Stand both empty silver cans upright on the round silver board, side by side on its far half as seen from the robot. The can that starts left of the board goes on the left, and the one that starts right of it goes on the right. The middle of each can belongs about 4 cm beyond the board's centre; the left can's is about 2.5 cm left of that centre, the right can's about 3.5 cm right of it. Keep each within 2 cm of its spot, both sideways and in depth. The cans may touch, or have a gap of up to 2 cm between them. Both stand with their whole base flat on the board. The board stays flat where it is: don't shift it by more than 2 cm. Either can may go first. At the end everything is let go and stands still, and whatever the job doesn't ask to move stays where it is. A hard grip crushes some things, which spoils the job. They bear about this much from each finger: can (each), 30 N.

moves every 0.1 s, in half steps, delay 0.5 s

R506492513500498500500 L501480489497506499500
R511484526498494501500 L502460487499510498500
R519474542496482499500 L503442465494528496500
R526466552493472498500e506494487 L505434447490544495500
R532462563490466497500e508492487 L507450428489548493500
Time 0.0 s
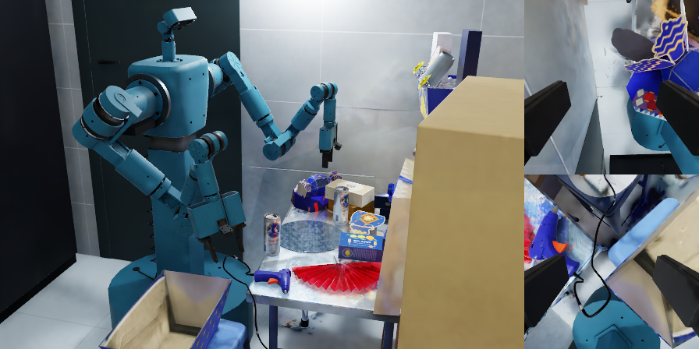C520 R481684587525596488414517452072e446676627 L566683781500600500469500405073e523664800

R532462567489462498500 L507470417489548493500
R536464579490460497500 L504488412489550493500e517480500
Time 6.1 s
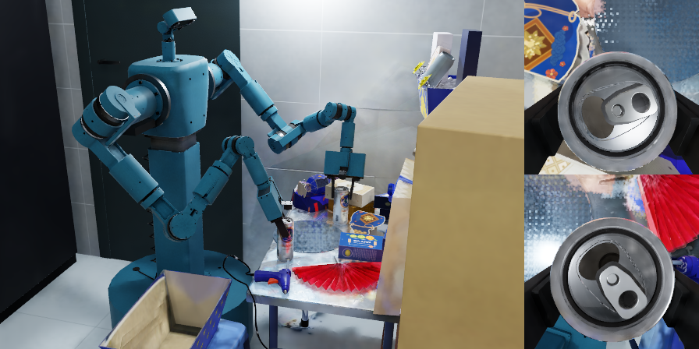C520 R522691640541591500498501400053e445673610 L572690708491592462403500524055e532650786

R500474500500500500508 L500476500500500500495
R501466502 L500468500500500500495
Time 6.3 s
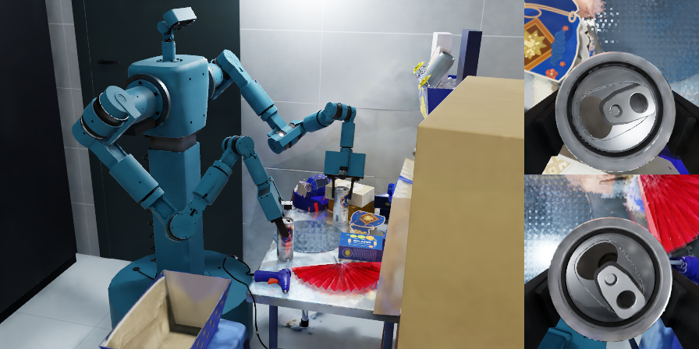C520 R522691640541591500498501400053e445673610 L572690708491592462403500524053e532650786

R501464502 L500464500500500500508
R503478501 L502478499
R502494499 L502492499
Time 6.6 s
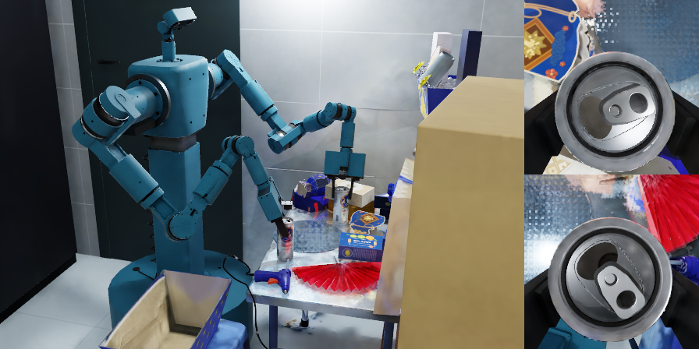C520 R521690640541591500498500400052e446672610 L572690708491592462403500524053e532650786

hold
hold
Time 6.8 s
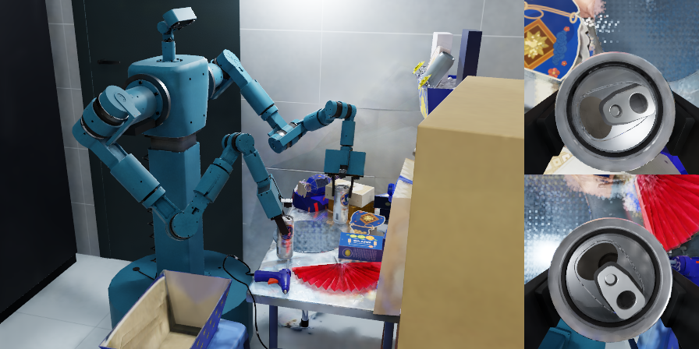C520 R521686640541591500498500400052e449670610 L573686708490592463403500524052e533648786

R517498518500496500500
R533498535500492500500
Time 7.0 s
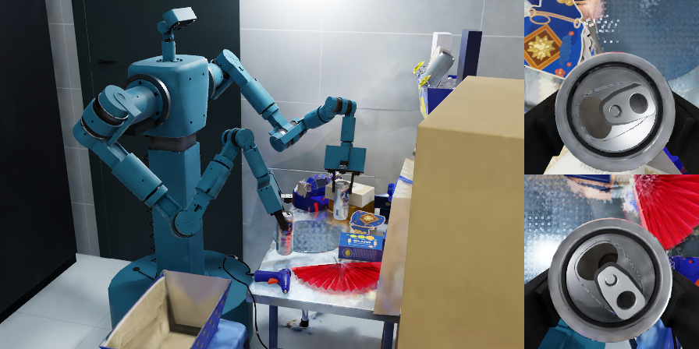C520 R522684640541591500498500400052e449670610 L573684708491592463403500524053e534647786

R553498556500488500500
R569500571500486500500
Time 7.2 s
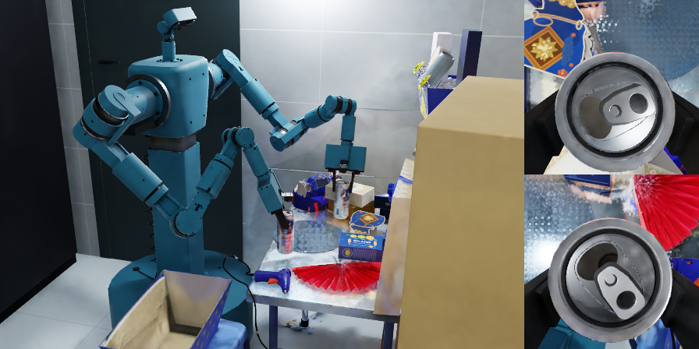C520 R522684640541591500498500400052e450669611 L573684708491592463403500524053e534647786

R573498576498484501500
R570498575498484501500e553446520
R563500565500486500500e546450512
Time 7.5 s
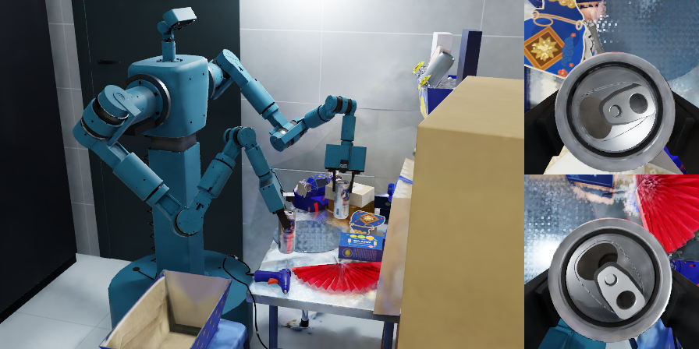C520 R525684643541591501501501400052e452668612 L573684708491592463403500524053e534647786

R554502551499488498500
R539514539500492500500
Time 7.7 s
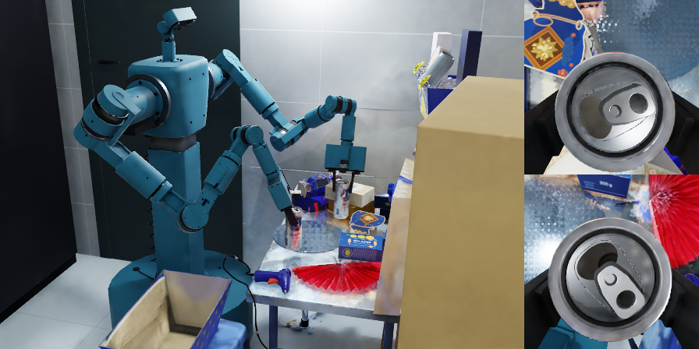C520 R532684651541591503506501400052e456665616 L573684708491592463403500524053e534647786

R527524529
R513526514e507488489
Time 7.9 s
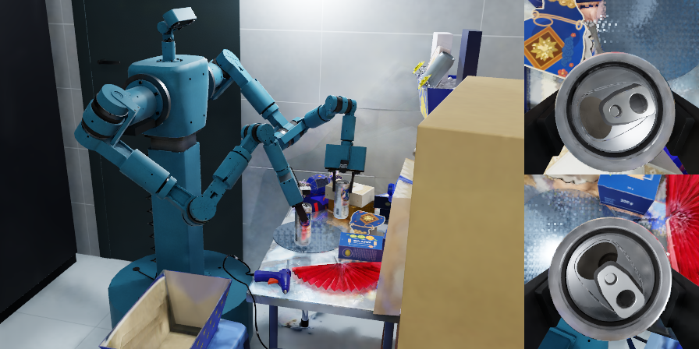C520 R540684660540591506513501401052e462660618 L573684708491592463403500524053e534647786

R502522506e505492477
R501512496
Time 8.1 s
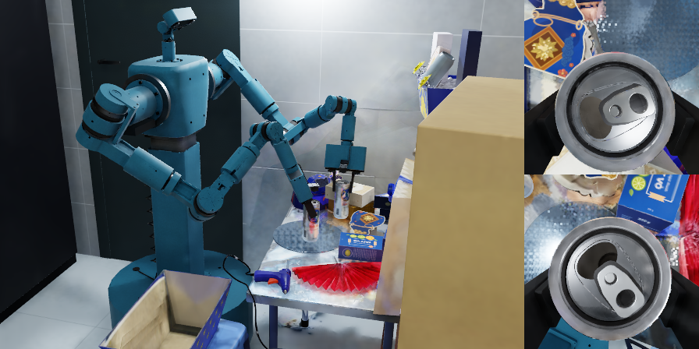C520 R546685665540591507517501401052e465656620 L573684708491592463403500524053e534647786

R501504497
hold
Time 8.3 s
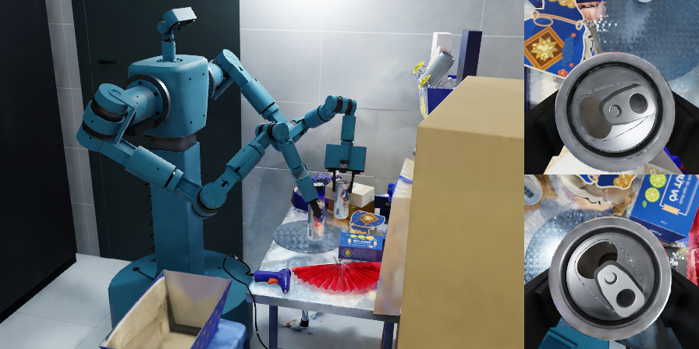C520 R549688669540591509519501402052e467654622 L573684708491592463403500524053e534647786

hold
R500500500500498500520
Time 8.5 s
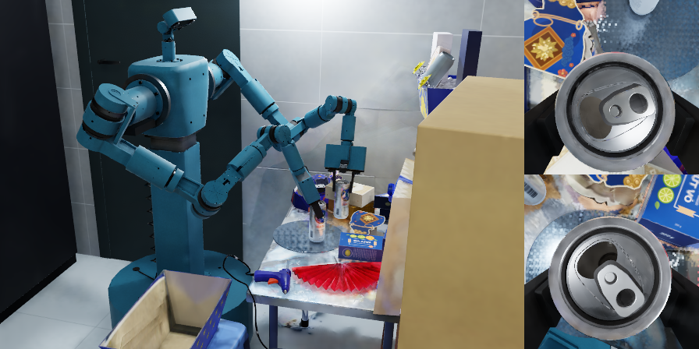C520 R549689670540591508519501402052e467653621 L573684708491592463403500524053e534647786

R500500500500498500520
R499500498500500500510
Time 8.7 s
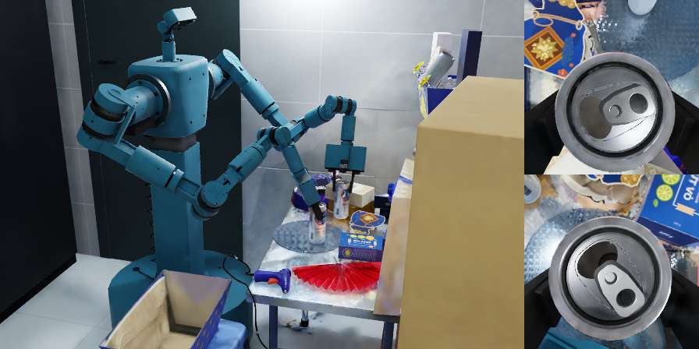C520 R549690669540591508519501402052e467653620 L573684708491592463403500524053e534647786

hold
hold
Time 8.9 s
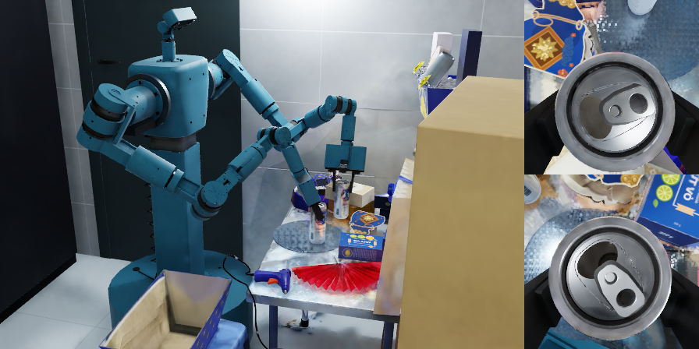C520 R549690669540591508519501402052e467653620 L573684708491592463403500524053e534647786

hold
R496476499 L488502483500498500500
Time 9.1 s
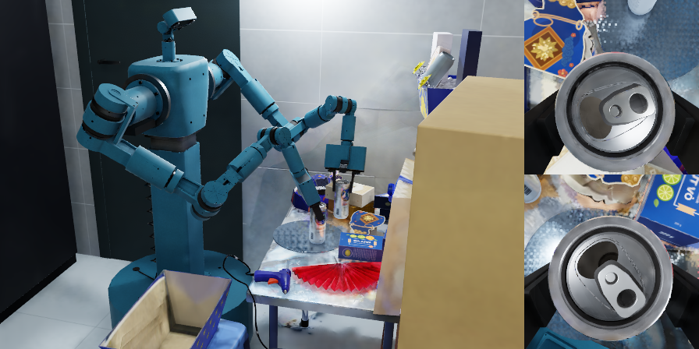C520 R549690669540591509519501402072e467653620 L573684708491592463403500524053e534647786

R491452499 L476500468500494500500
R481426494 L461500448500492500500
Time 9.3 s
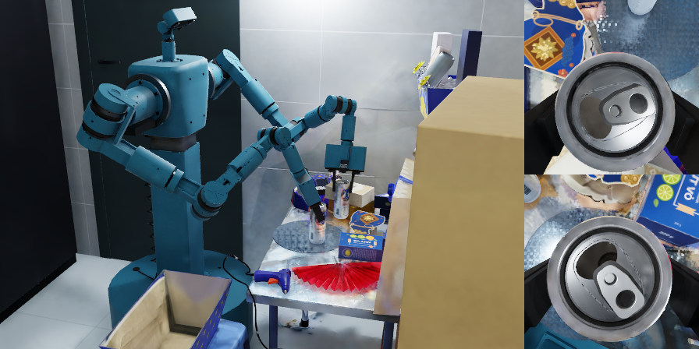C520 R549690669540591509519501402072e467653620 L573684708491592463403500524053e534647785

R473410488 L452500434500490500500
R452430464 L449502431500488500500
R432452443 L449502433502488499500e486500467
R427476434 L454506440500492500500e492496477
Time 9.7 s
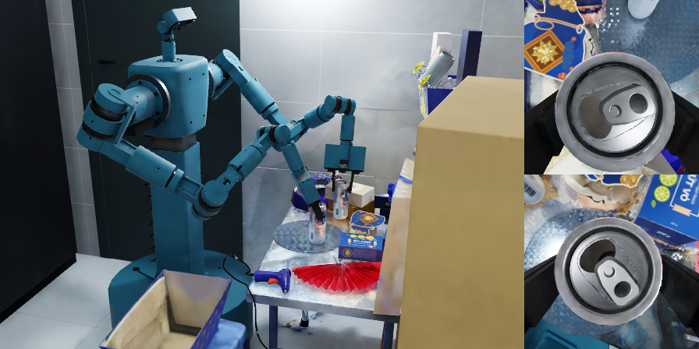C520 R548686668540592508519500402072e468651619 L571684705491592462402500522053e533648783

R430488437 L462510452500492500500
R445496449 L476518466500494500500
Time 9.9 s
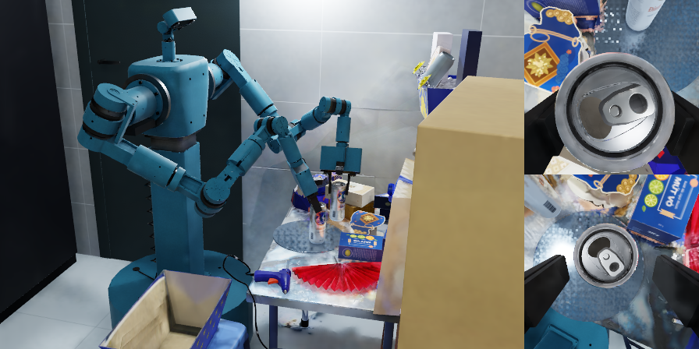C520 R545676667539592508519500402072e470649618 L566684699493592463402500517053e530649779

R459496461 L484526478500498500500
R479498482 L493524492e512498515
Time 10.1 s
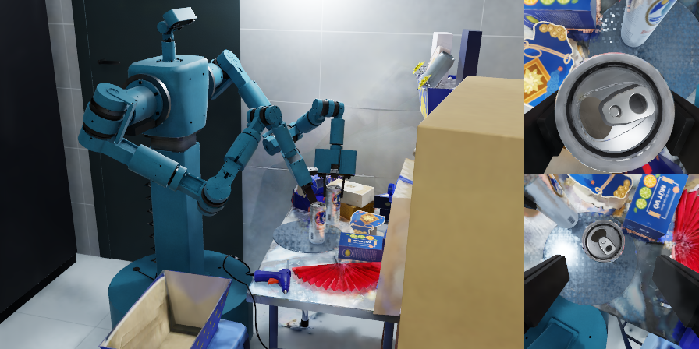C520 R536670660540591508520500402072e468650613 L559684690495593463401499512053e528649774

R494500496 L497520499e519492523
L504512505
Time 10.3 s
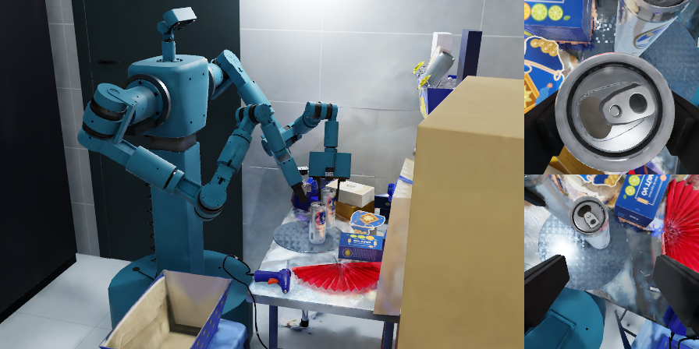C520 R530669655540591508520500402072e466652610 L557685686496593462400499509053e527650772

L501502502
hold
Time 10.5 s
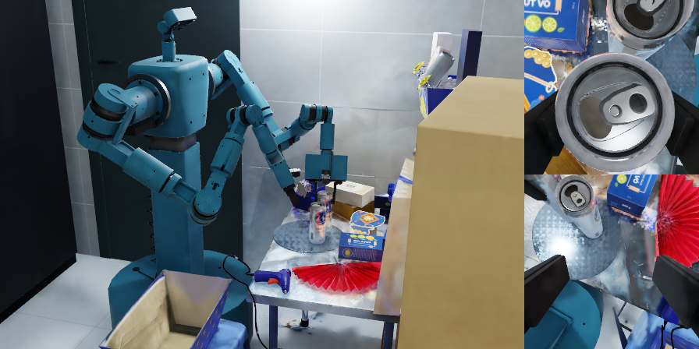C520 R526668651540591508520500402072e464654606 L555687684497592462400500508053e526650771

hold
L500502500500500500520
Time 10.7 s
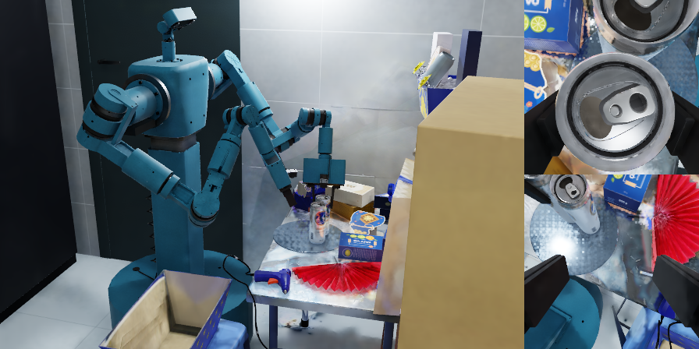C520 R525668650540591508519500402072e463655606 L554689683496592462400499508053e527650773

L500502500500500500520
L500500500500500500511
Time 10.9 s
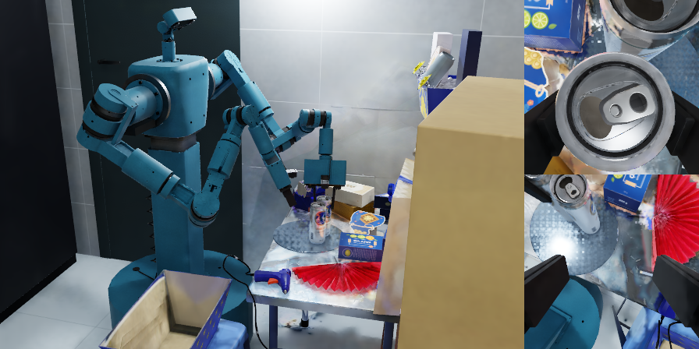C520 R525668650540591508519500402072e463655606 L554689682497592461400500508053e527650773

hold
hold
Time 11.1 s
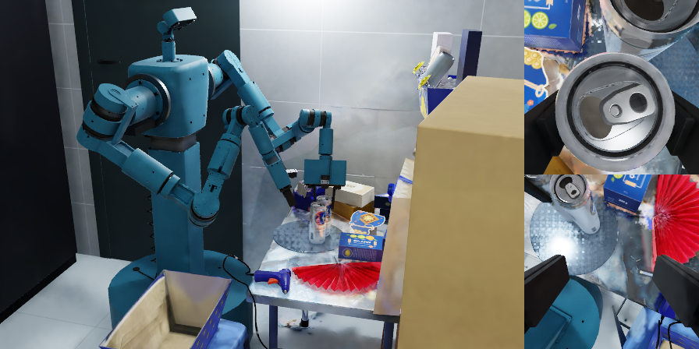C520 R525668650540591508519500402072e463655606 L554689683497592461400500508057e527650773

hold
L500472506
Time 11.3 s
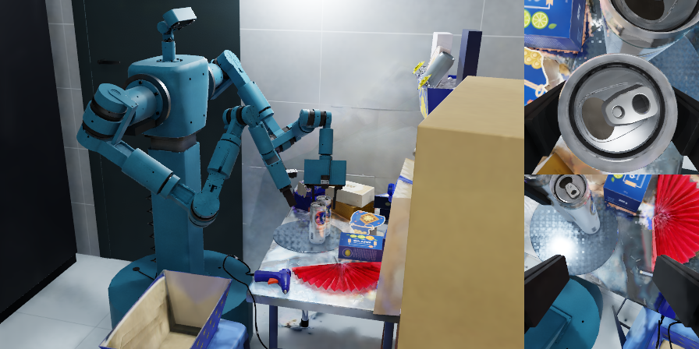C520 R525668650540591508519500402072e463655606 L554689683497592461400500508072e527650773

L499446511
L505420526
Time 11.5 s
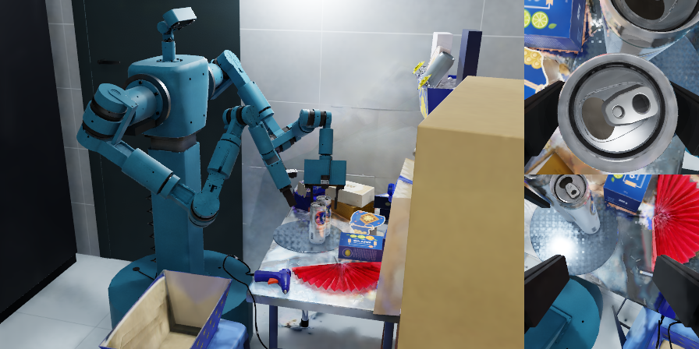C520 R525668650540591508519500402072e463655606 L554689683497592461400500508072e527650773

L509406544e541456526
L518428570e542470553
L524458595
L520480582
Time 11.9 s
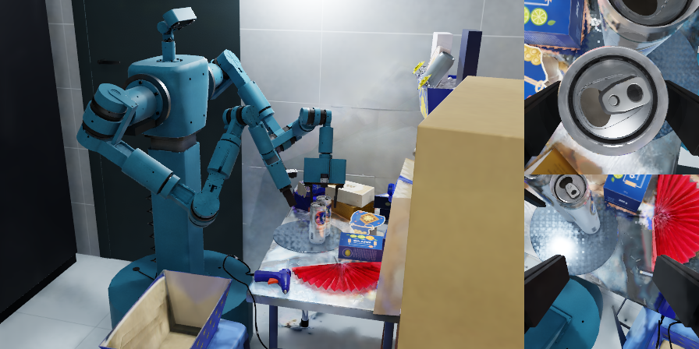C520 R525668650540591508519500402072e463655606 L554685684496593462400499508072e529648774

L515490562
L507496532
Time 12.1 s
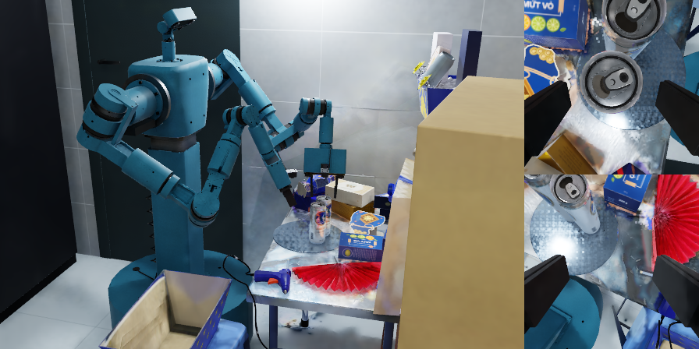C520 R525668650540591508519500402072e463655606 L554675689496592462400498508072e532645776

L503500509
hold
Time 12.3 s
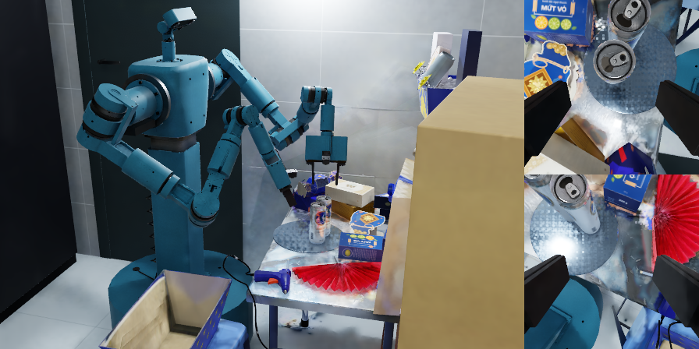C520 R525668650540591508519500402072e463655606 L557670698496592462400499509072e536643783

hold
hold
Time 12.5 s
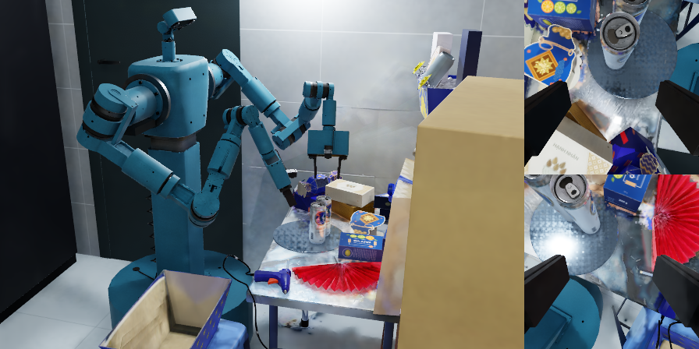C520 R525668650540591508519500402072e463655606 L558669705496592462400499508072e537644788

hold
hold
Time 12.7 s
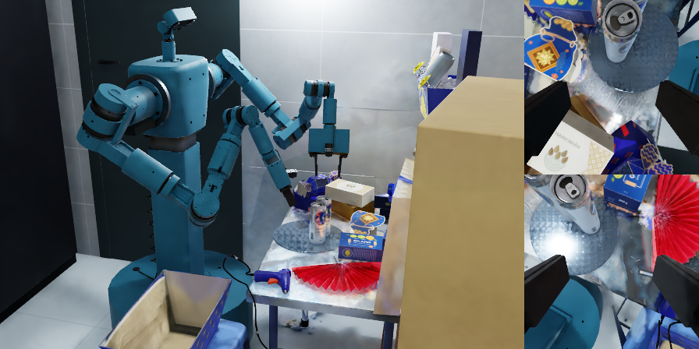C520 R525668650540591508519500402072e463655606 L559669707497593462400500507072e537644789

hold
hold
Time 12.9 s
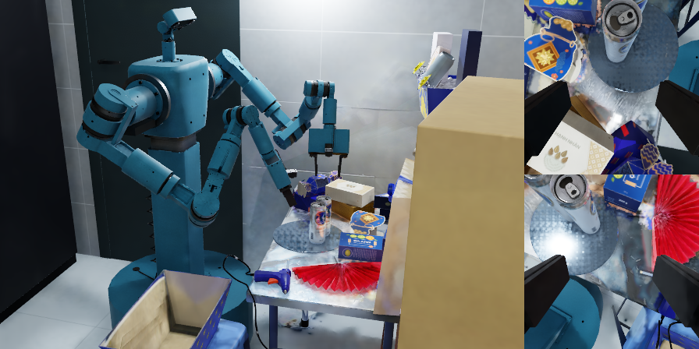C520 R525668650540591508519500402072e463655606 L559669707497593462400500507072e537644789

hold
hold
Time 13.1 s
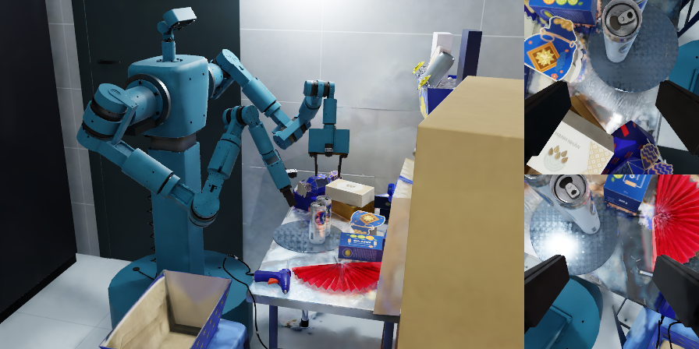C520 R525668650540591508519500402072e463655606 L559669707497593462400500508072e537644789

hold
hold
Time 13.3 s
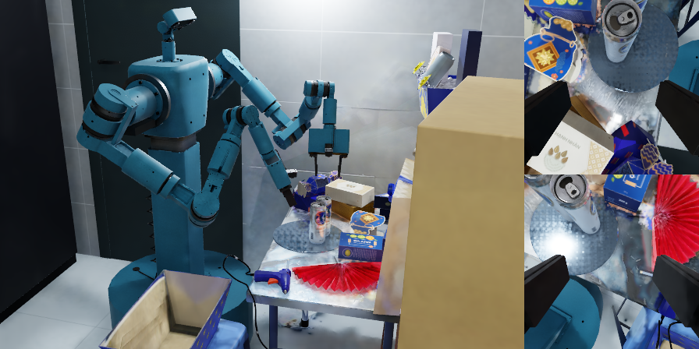C520 R525668650540591508519500402072e463655606 L559669707497593462400500508072e537644789

hold
hold
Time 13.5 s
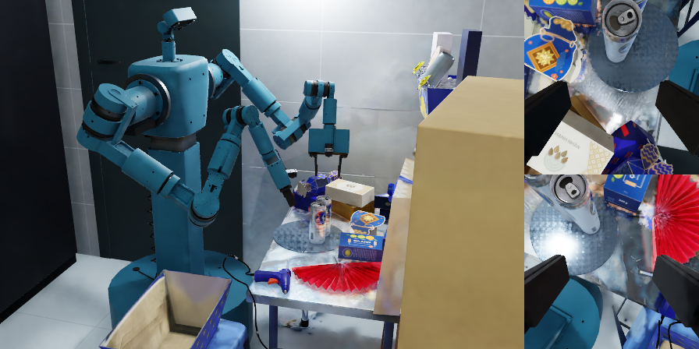C520 R525668650540591508519500402072e463655606 L559669707497593462400500508072e537644789

done
